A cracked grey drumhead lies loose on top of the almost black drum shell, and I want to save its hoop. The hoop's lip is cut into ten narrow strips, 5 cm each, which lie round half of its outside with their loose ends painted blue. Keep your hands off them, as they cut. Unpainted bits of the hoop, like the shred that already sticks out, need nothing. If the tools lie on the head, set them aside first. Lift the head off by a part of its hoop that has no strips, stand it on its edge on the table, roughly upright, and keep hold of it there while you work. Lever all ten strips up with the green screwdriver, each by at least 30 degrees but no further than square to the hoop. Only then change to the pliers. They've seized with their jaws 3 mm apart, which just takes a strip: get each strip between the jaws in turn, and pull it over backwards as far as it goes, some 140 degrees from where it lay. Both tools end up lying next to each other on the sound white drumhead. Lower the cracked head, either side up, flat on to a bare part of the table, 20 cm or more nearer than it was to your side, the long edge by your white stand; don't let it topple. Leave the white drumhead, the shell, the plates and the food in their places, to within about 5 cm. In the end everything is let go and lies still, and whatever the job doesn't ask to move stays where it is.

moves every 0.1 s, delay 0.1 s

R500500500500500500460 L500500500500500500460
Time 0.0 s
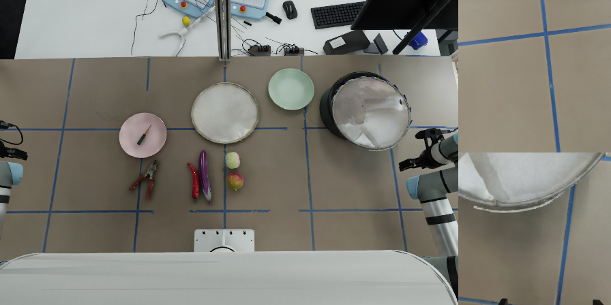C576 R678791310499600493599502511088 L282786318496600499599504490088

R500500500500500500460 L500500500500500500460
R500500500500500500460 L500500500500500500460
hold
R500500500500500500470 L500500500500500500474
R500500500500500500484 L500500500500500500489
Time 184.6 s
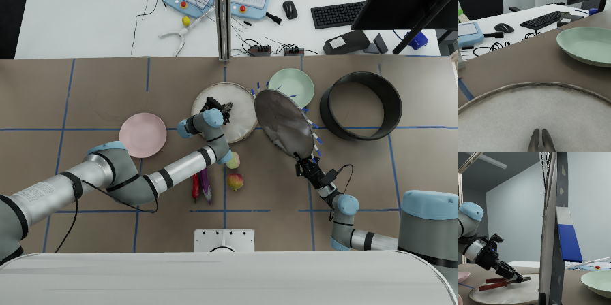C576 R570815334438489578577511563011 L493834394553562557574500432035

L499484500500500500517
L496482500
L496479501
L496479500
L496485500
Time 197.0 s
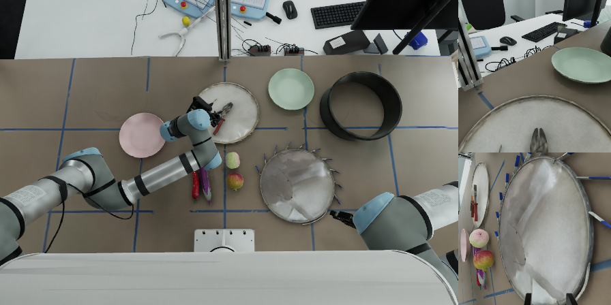C576 R606818266429561535555579473040 L483808382553562558574499432057

hold
hold
hold
hold
hold
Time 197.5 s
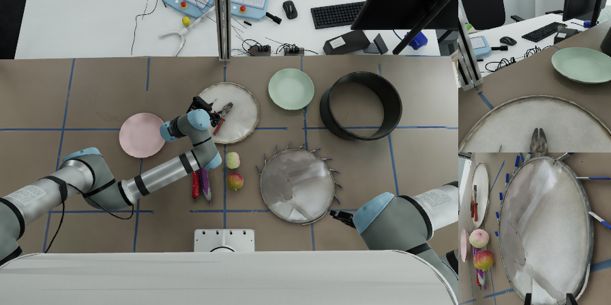C576 R606818266429561535555579473040 L483808382553562558574499432057

done
